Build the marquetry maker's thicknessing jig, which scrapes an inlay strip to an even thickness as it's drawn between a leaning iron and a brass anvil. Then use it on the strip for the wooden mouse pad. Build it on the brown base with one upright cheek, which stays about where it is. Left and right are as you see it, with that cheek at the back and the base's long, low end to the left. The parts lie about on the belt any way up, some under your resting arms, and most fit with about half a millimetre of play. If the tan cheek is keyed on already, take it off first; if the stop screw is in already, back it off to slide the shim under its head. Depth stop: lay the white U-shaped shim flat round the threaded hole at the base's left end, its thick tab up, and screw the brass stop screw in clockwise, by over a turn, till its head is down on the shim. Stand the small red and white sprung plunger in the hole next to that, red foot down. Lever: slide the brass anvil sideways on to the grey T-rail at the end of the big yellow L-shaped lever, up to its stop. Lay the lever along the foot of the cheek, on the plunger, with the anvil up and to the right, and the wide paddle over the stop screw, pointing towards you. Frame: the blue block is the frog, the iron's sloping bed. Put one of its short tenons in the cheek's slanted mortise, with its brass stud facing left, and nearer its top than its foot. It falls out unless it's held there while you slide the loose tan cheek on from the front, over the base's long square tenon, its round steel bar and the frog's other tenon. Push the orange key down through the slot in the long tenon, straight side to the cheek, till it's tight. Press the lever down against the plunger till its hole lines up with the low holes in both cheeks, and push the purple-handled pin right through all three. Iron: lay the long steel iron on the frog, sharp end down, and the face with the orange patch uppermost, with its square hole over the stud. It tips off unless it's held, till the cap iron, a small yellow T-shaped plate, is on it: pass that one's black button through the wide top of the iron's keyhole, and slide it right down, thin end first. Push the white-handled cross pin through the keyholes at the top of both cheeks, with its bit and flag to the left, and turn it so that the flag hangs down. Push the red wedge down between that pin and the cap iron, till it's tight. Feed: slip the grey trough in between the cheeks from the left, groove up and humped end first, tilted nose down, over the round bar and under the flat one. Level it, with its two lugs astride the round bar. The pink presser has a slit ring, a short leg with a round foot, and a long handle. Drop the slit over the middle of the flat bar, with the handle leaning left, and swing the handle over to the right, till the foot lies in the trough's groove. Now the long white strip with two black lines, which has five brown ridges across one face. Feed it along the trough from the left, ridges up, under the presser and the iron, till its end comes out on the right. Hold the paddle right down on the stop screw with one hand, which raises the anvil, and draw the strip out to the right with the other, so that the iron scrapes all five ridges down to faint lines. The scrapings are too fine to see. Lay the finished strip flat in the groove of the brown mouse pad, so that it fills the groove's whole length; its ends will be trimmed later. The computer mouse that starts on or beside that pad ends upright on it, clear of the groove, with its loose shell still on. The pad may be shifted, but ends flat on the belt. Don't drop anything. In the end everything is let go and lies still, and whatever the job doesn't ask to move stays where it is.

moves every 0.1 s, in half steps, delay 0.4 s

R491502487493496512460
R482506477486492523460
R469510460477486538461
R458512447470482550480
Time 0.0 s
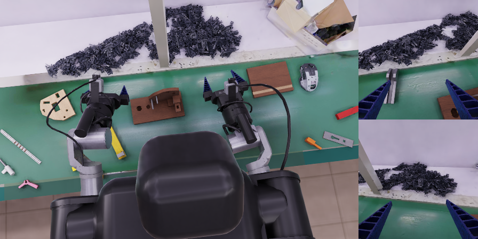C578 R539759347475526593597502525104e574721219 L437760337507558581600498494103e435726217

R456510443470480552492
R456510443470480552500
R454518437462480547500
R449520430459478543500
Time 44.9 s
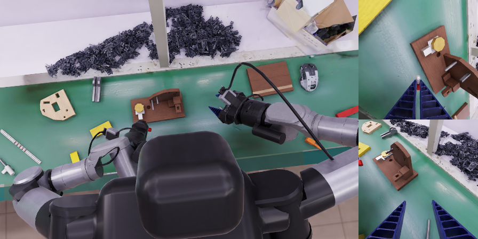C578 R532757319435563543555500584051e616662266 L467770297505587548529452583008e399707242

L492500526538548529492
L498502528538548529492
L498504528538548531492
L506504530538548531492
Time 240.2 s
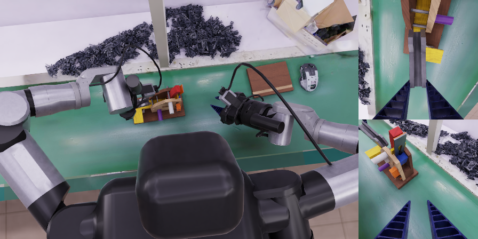C578 R533758319436564543555499583033e618666261 L454757315498600509533509406030e408654284

L510506503
L510506501
L506504498
L502502496500504500490
L500500500498508500490
L500500504496510500490
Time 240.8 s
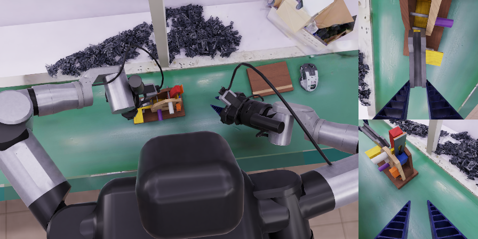C578 R533758319436564543555499583033e618666261 L455758315498600509532509406030e409655284

L500500506494508500490
L502502506494508498490
L502502506494508498490
L502502506494508500490
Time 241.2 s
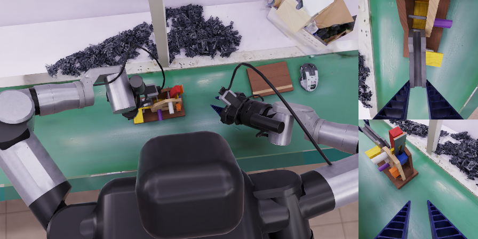C578 R533758319436564543555499583033e618666261 L456758315498600508529509405030e410655285

L502500506494508500490
L502500506494508500490
L502500506494508500490
L502502506494508498490
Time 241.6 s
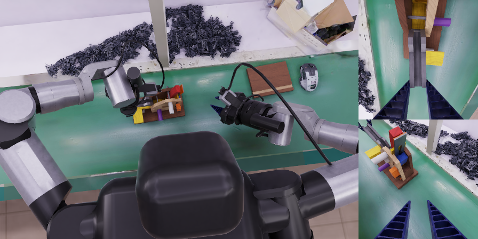C578 R533758319436564543555499583033e618666261 L456759317499600505523505403030e411656285

L504502504e502514500
L506504504
L506502502
hold
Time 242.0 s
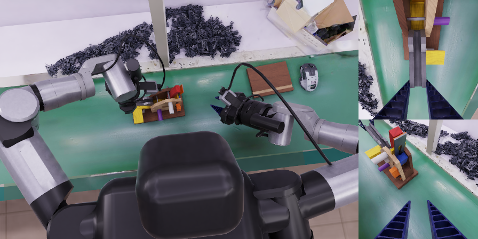C578 R533758319436564543555499583033e618666261 L456759319500600501517501401030e412657286

hold
hold
L504504500
L508508503
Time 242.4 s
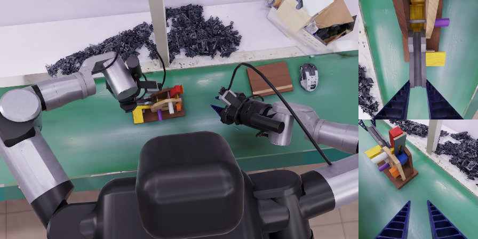C578 R533758319436564543555499583033e618666261 L456759319501600500516499401030e413658286

L508510503500502500490
L504506500
L504508500
L508510501
L508512501
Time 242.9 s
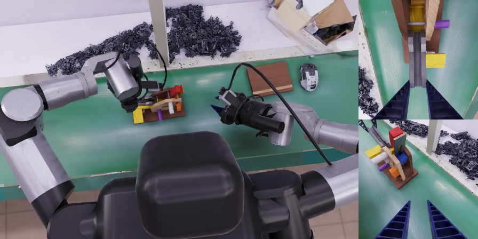C578 R533758319436564543555499583033e618666261 L457760320501600499515499401030e413659287

L504508500
L504508500
L508510501
L510510501
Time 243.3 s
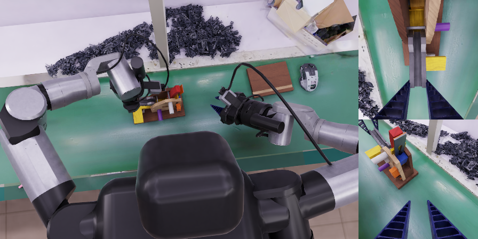C578 R533758319436564543555499583033e618666261 L459762320501600500515499401030e415660287

L504506500
L504506500
L508508501
L512510503
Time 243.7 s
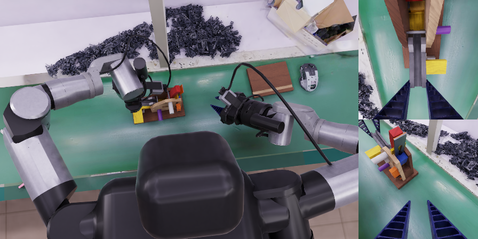C578 R533758319436564543555499583033e618666261 L461763320501600500515499401030e416661288

L512508503500500502490
L510504501500500506490
L506500500
L508496503500500506490
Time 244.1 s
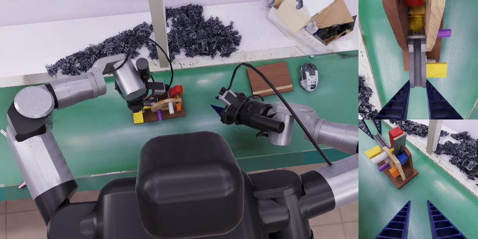C578 R533758319436564543555499583033e618666261 L462765320501600500515499401030e418662289

L508496503499500510490
L508496503500500506490
L506498502
L508498503
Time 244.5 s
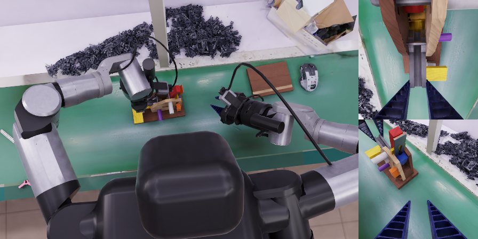C578 R533758319436564543555499583033e618666261 L464765321498600499515500401030e421663290

L508504501501500492490
L504508500503500482490
L498512498504500478490
L498510500504500478490
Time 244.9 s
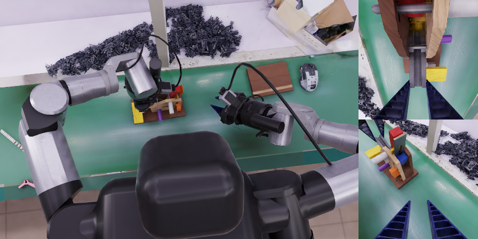C578 R533758319436564543555499583033e618666261 L466765321494600499515500401030e424663291

L496510498504500478490
L496510498504500478490
L498506498501500488490
Le492512493
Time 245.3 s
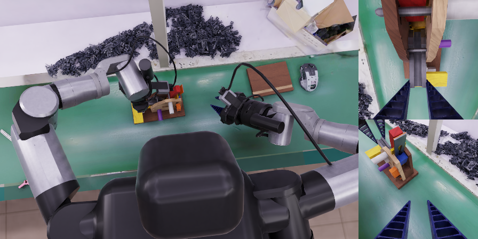C578 R533758319436564543555499583033e618666261 L467767321507600501515500401030e418664289

Le498510498
hold
hold
hold
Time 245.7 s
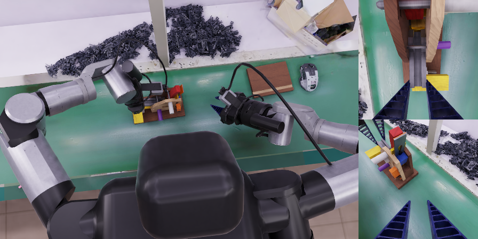C578 R533758319436564543555499583033e618666261 L466768321518598502515500401030e411666285

L498506500502500494490
L498510500503500488490
L494508498501500492490
hold
L500502500
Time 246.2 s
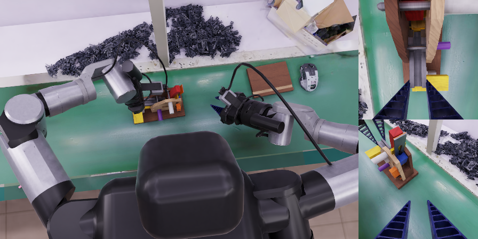C578 R533758319436564543555499583033e618666261 L466768321519598503515500401030e411667284

L502504500
L500502498
L500502498
hold
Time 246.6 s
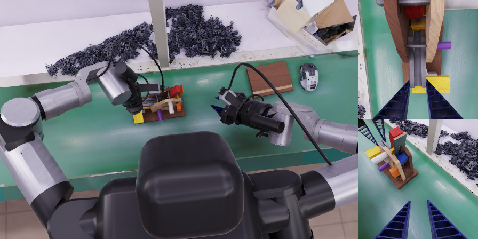C578 R533758319436564543555499583033e618666261 L465770321523597503515500401030e408668283

L498504500
L498504500
L498504500
hold
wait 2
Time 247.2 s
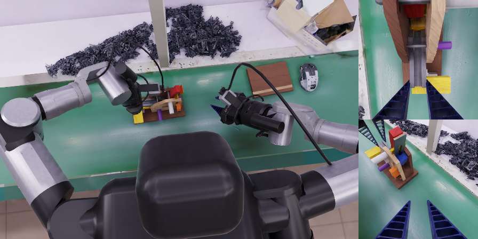C578 R533758319436564543555499583033e618666261 L465770321523597503515500401030e408669283

hold
L498504498500500494490
L498506498503500488490
L498508498503498484490
L498508498503500484490
L498508500503500484490
L498508500501500484490
L498508498501498484490
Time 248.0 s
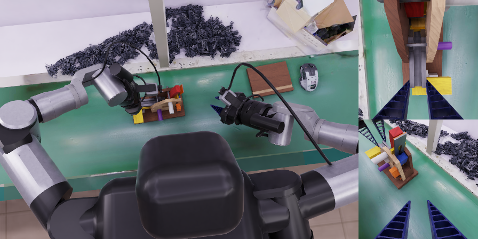C578 R533758319436564543555499583033e618666261 L465771321529596505515500401029e405670281

L498508498503498484490
L498508500503500484490
L498508500501500484490
L498504498501498492490
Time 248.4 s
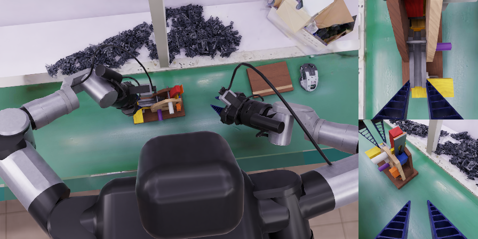C578 R533758319436564543555499583033e618666261 L465772321540592506514500401030e401672276

hold
hold
hold
hold
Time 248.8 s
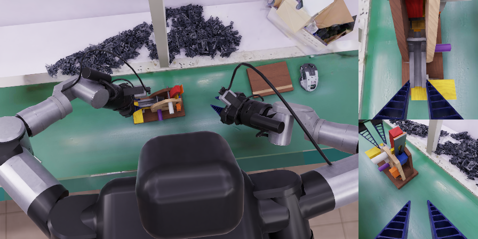C578 R533758319436564543555499583033e618666261 L464774321549587508515500401030e398675273

L500500500500500500514
L500500500500500500511
L500500500500500500509
hold
hold
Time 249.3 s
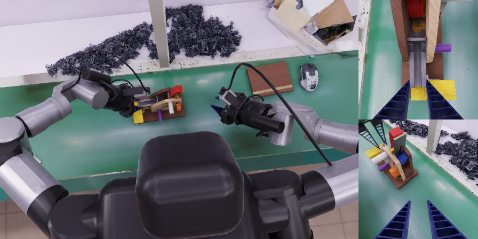C578 R533758319436564543555499583033e618666261 L464774321550586508515501401030e397676272

hold
L490480499
L480462497
L474454496
L474454492
L448472468501508512486
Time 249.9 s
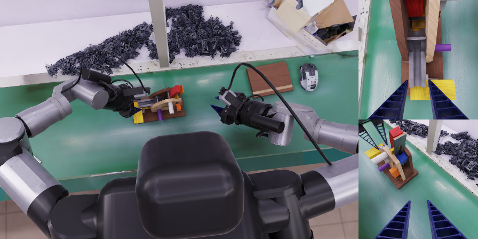C578 R533758319436564543555499583033e618666261 L464773320549587508515500401039e397675272

L426488445502514524486
L419502430502514528492e465472455
L423508428504514528500e467480454
L425512424502514526500
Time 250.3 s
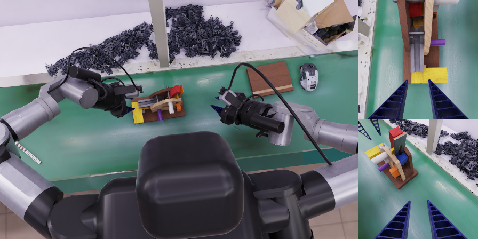C578 R533758319436564543555499583033e618666261 L457765319548588508515501401036e392669268

L423512424500514524500
L421512426500512524500
L421512424500510524500
L421512422500512522500
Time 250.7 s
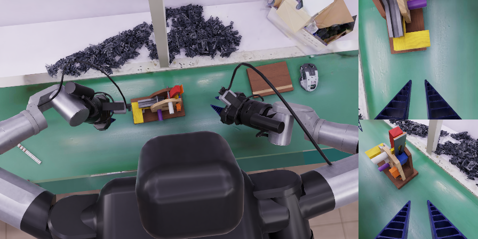C578 R533758319436564543555499583033e618666261 L439766306529595507504506400026e385662259

L421514422500512522500
L421514424500510522500
L421514424500510522500
L419512424500510522500
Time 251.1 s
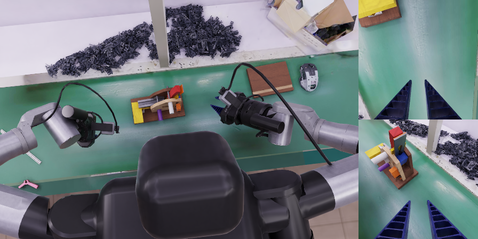C578 R533758319436564543555499583033e618666261 L421768291511599507494508401026e380657250

L421512422500510522500
L421514422500510522500
L422514420500510522500
L419512422500510524500
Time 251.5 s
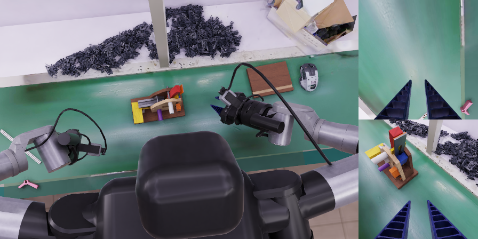C578 R533758319436564543555499583033e618666261 L403771277494599509484508402026e377652240

L420514420500510526500
L417514422500512528500
L414514420500512530500
L434512435500510522500
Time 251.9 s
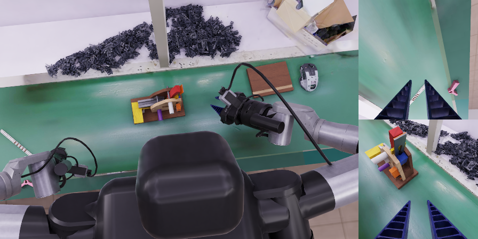C578 R533758319436564543555499583033e618666261 L386773263478597513474507404026e376650233

L452508448499506516500e498518478
L466504469499504512500e499514482
L478504478499502508500
L489504489
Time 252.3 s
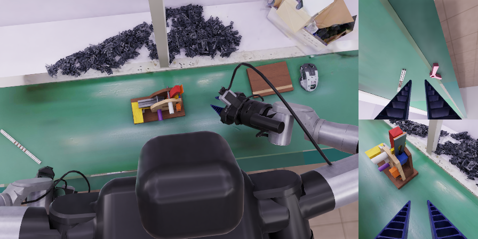C578 R533758319436564543555499583033e618666261 L369775249461590518464503407026e376652229

L493502491
L496502496
hold
hold
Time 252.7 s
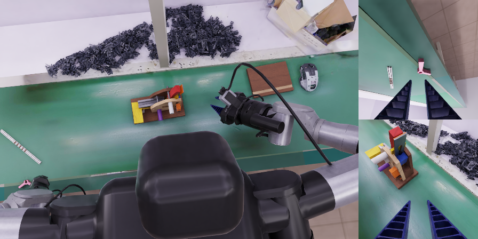C578 R533758319436564543555499583033e618666261 L363776243455587520461501408026e376654226

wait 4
L494520502504502502500
L490538503508502505500
L490534497506502504500
L490526499504502502500
L490522499504500502500
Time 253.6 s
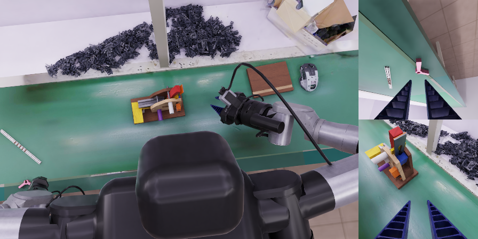C578 R533758319436564543555499583033e618666261 L362777243454587520461501408026e376656226

L492520501504500502500
L494516500504502502500
L494514502
L494514500502500502500
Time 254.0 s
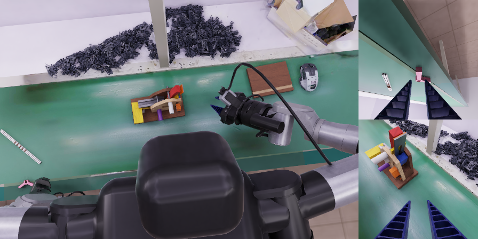C578 R533758319436564543555499583033e618666261 L360784243453585525460504408026e376663226

L496508502
L496508502
L496510504e501510490
L498508502e501506490
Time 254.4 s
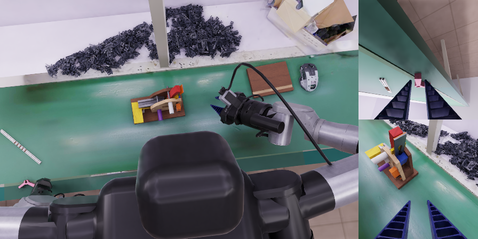C578 R533758319436564543555499583033e618666261 L359788243452584527459506409026e376668226

L498502500502500500474
L502502500500500500474
L502502498500500500488
L504502500500500498488
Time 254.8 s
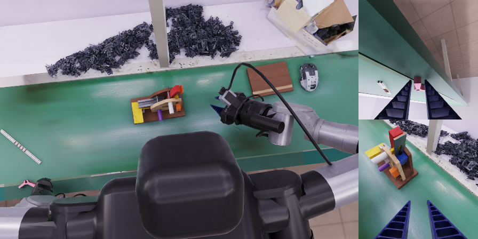C578 R533758319436564543555499583033e618666261 L359789243452583527459506409026e376670225

L504502500500500498488
hold
hold
hold
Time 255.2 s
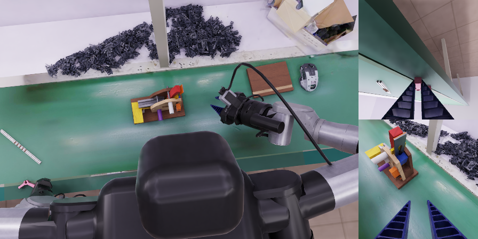C578 R533758319436564543555499583033e618666261 L358789243451583528459507409012e376670225

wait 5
L510478497
L517454493
L519444493500498498490
L522448498500496496490
L551458522510482473490
L577464550517466453490
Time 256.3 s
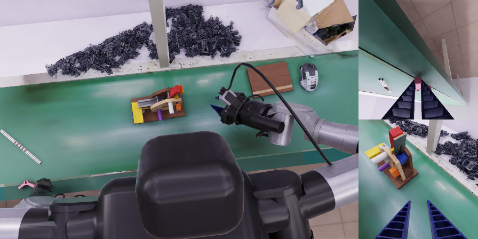C578 R533758319436564543555499583033e618666261 L359786243452583528459507409012e376667225

L583468566520462447490
L583474568522464445490
L581476566520464447490
L581474566518462449490
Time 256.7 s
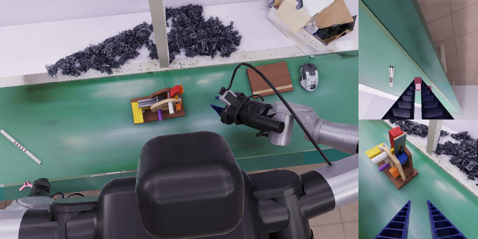C578 R533758319436564543555499583033e618666261 L367777244461588527471515406012e376655224

L587472570516460449490
L587472570514462451490
L589472573512462451490
L589472571509464453490
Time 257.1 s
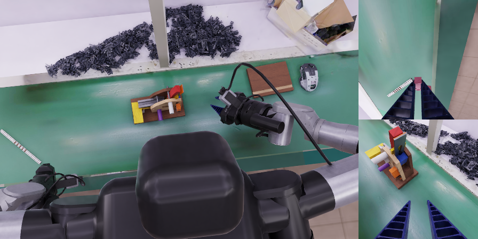C578 R533758319436564543555499583033e618666261 L385772257489594532510533406012e377644225

L591472571509464453490
L593472571510462451490
L591472571510462451490
L589472569509462453490
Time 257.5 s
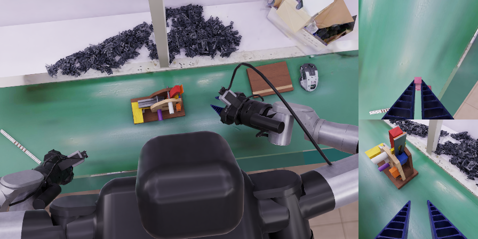C578 R533758319436564543555499583033e618666261 L403767271513590541550529419012e377642226

L590474565507462452490
L592472565506462450490
L589472567506462450490
L589472567506460450490e502588494
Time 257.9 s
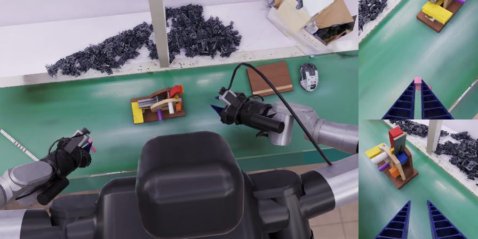C578 R533758319436564543555499583033e618666261 L422761286530579553580510440012e376647228

L588472564506458448490e509604487
L582470562508456446490
L578472560508458446490
L574476559508458446490
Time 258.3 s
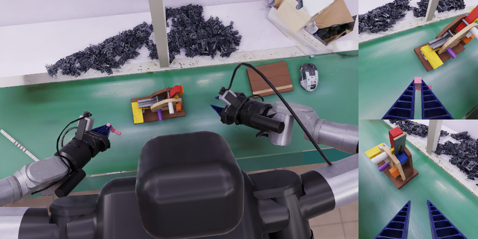C578 R533758319436564543555499583033e618666261 L441756300539564566592479466012e376660230

L574484559508456446490
L574492557506456448490
L551518538504472468490
L529538520503488486490e564562477
